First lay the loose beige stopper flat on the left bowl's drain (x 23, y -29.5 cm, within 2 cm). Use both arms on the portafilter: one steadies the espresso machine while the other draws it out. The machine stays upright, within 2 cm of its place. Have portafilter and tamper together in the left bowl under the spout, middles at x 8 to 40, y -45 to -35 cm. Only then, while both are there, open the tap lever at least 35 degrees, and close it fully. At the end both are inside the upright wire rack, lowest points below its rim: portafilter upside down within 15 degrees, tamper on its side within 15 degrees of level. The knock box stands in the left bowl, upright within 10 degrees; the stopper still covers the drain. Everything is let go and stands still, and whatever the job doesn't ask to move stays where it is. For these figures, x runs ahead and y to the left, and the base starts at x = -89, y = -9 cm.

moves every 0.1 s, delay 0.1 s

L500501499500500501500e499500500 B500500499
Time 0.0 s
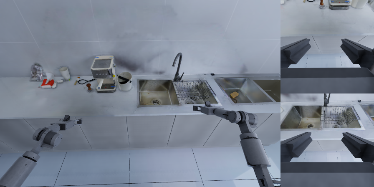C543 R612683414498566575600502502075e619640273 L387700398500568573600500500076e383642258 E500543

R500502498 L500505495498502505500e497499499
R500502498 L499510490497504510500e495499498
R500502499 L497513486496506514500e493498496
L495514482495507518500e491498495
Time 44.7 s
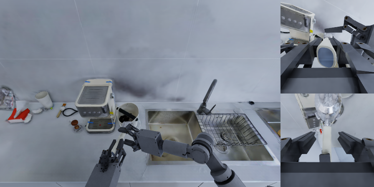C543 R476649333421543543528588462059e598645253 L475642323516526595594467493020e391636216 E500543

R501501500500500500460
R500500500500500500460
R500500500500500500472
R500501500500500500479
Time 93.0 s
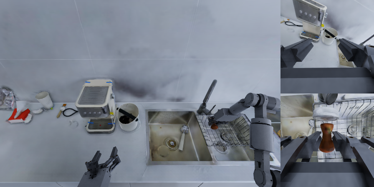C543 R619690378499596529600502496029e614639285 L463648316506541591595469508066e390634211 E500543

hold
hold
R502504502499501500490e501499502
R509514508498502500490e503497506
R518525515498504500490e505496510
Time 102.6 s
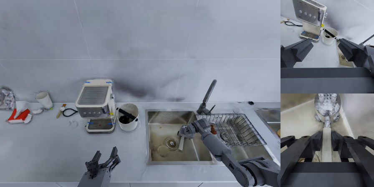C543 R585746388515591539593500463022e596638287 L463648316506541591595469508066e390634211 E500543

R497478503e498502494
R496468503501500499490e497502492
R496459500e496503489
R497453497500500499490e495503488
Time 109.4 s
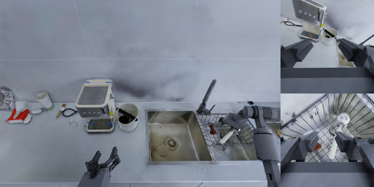C543 R649701382528588537579501439044e619641276 L463648316506541591595469508066e390634211 E500543

hold
R468498504500495503500e489501501
R386487511499482511500e458502508
R296462511500468519500e424498515
R363470505501479513500e449497509
R350448490503474514500e442491507
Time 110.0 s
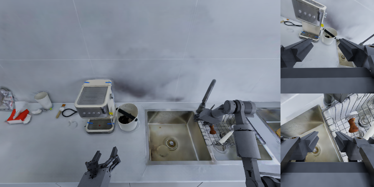C543 R596692385501591541592515465044e601641279 L463648316505541591595469509066e390634211 E500543

R387457490503479510500e455492505
R363435474505473512500e446486504
R404450478504480508500e461488503
R404442470505479509500e459485501
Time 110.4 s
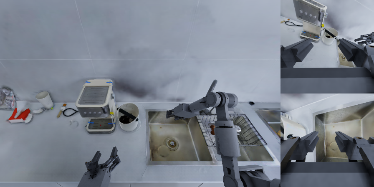C543 R543670377471587541595531500044e581637281 L463648316506541591595469508066e390634211 E500543

R414443466505479507500e462485500
R456469482503490504500e481492499
R494495497
hold
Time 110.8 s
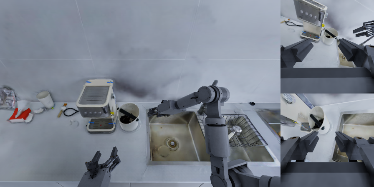C543 R517653368456582538590538521044e570632281 L463648316506541591595469508066e390634211 E500543

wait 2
R497501501501499500500e500500501
R491503506501495499500e498498505
R483506512502491497500e496494511
R474507516504488495500e495492515
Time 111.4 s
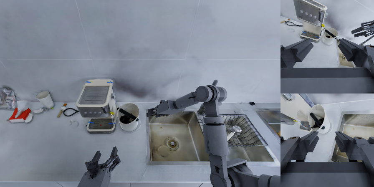C543 R514655369456582536589536527044e569631283 L463648316506541591595469508066e390634211 E500543

R469510519505486494500e493490518
R466513520506484493500e492487520
R464515520506482492500e492485522
R465516520506481492500e491483524
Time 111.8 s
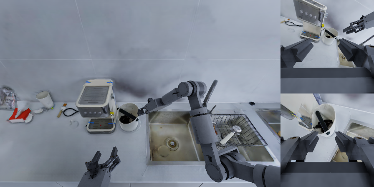C543 R500660377456584532583524550044e566627291 L463648316506541591595469508066e390634211 E500543

R468517519507482491500e492482523
R471517517507483491500e492482521
R476516515506484492500e492482519
R482515512505486493500e493483517
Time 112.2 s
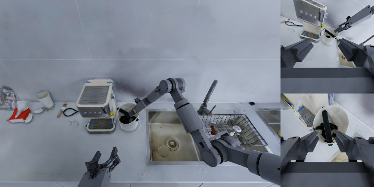C543 R487668384459587529568508573044e563619300 L463648316506541591595469508066e390634211 E500543

R486512510504488494500e494486514
R490509508503492495500e495489511
R495505505502496497500e498494506
R499501502e500498502
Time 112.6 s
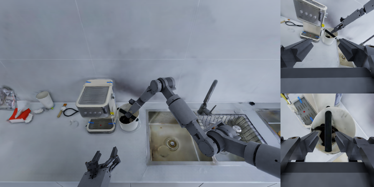C543 R481673388462588528556498583044e561614305 L463648316506541591595469508066e390634211 E500543

hold
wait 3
R498503502e499499501
R494511506501499500500e498495504
R490519510501498499500e497491508
